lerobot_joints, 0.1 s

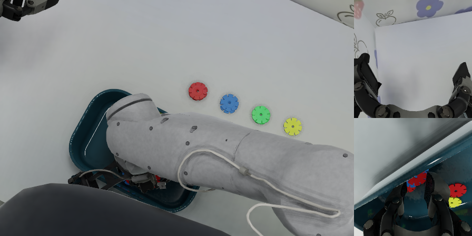R joints -1 -103 -41 -74 -27 -40 35, 242 92 22, -19 4 -98, 66 74 -10, 29. L joints 82 -84 -117 -118 62 -34 -70, 460 349 243, 79 -20 -58, -26 -96 -3, 121. Camera 193 -10 1037, 17 7 -98, 37 -93 0
{"right_j1.pos": -0.8, "right_j2.pos": -102.8, "right_j3.pos": -40.9, "right_j4.pos": -73.7, "right_j5.pos": -27.4, "right_j6.pos": -39.8, "right_j7.pos": 35.2, "right_grip.pos": 24, "left_j1.pos": 82.2, "left_j2.pos": -84.2, "left_j3.pos": -116.6, "left_j4.pos": -117.7, "left_j5.pos": 61.8, "left_j6.pos": -34.0, "left_j7.pos": -70.0, "left_grip.pos": 100}

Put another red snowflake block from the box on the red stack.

{"right_j1.pos": -0.8, "right_j2.pos": -102.8, "right_j3.pos": -40.9, "right_j4.pos": -73.7, "right_j5.pos": -27.4, "right_j6.pos": -39.8, "right_j7.pos": 35.2, "right_grip.pos": 19, "left_j1.pos": 82.2, "left_j2.pos": -84.2, "left_j3.pos": -116.6, "left_j4.pos": -117.7, "left_j5.pos": 61.8, "left_j6.pos": -34.0, "left_j7.pos": -70.0, "left_grip.pos": 100}
